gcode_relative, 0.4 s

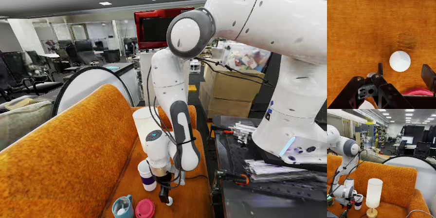R 387 87 59, -16 7 -98, -6 99 8, 60. Camera 293 443 718, 23 -86 -46, -97 -24 -4

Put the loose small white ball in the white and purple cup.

G91 G1 X-3.5 Y2.0 Z-24.6 A0.0 B0.0 C0.0 S60.0
